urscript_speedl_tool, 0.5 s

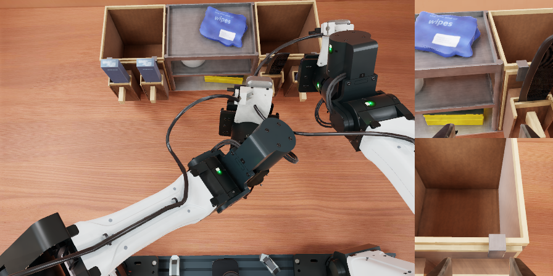R 215 569 363, 0 61 80, 100 -1 1, 34. L 72 548 276, 10 31 95, 99 0 -11, 35. Camera 783, -2 95 32, 100 2 0

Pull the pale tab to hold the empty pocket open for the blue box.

speedl(in_tool([0.128, 0.001, -0.125, -0.01, 0.00, 0.05]), a=5) # right
rq_move(255) # right
speedl(in_tool([-0.044, 0.220, 0.014, -0.07, 0.40, -0.05]), a=5) # left
rq_move(164) # left
